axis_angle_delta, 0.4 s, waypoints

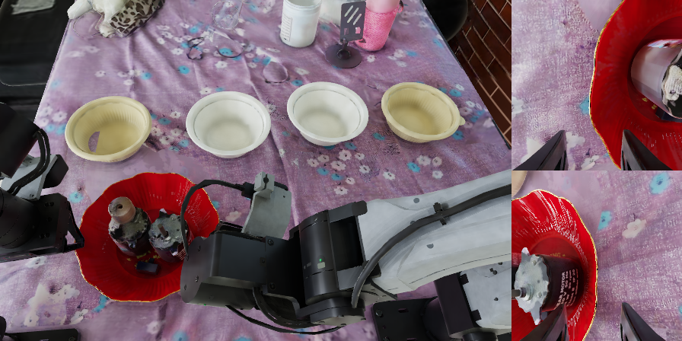R 117 1 79, 59 35 -73, -9 -87 -49, 37. L 134 225 77, 14 -18 -97, 1 -98 19, 37. Camera -82 -6 557, 55 -8 -83, -9 -100 4

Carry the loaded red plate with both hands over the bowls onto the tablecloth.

right position: 0.2 -0.2 -0.3; rotation: -0.14 -0.74 -0.66 1.3; gripper: 3.6
left position: 1.1 1.4 1.0; rotation: -0.93 -0.32 -0.16 17.4; gripper: 3.6
